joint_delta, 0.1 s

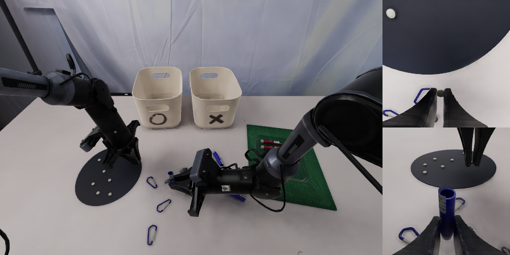R joints 34 124 -38 -47 -63 9, 255 41 54, 21 91 -36, 97 -23 -2, 12. L joints -13 113 -68 -20 55 -78, 329 164 60, -6 -26 -96, 98 -22 0, 7. Camera -9 1 493, 74 -1 -68, -1 -100 0

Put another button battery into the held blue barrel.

R500500500500500500488 L423430499517557396493
